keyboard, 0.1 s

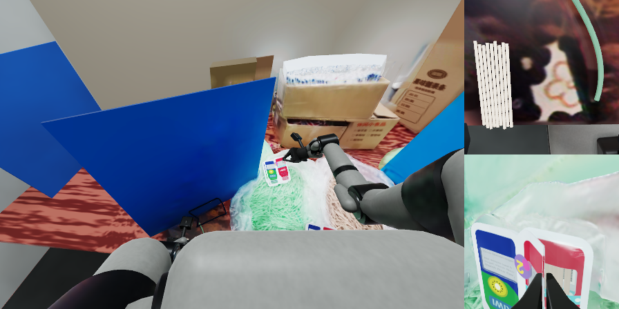R 271 597 549, -57 74 35, 81 45 37, 2. L -176 707 167, 3 96 29, 100 0 -9, 89. Base. Camera 792, 0 72 70, 100 0 0

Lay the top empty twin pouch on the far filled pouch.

R> a1 f1 w2 l1 x2
